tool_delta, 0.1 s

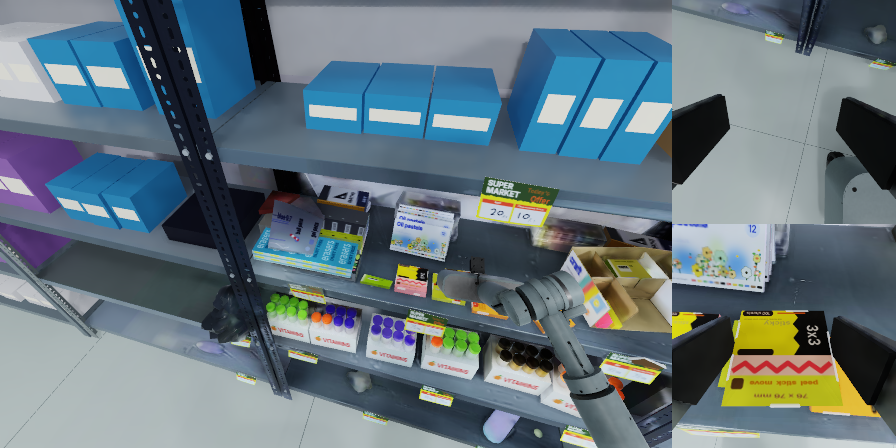R 294 617 487, 14 68 72, 98 1 -19, 77. L -398 957 171, 1 90 43, 100 1 -4, 88. Base. Camera 679, -2 67 75, 100 2 0

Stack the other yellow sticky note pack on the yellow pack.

R512484494495505503495 L500500500 B500500500
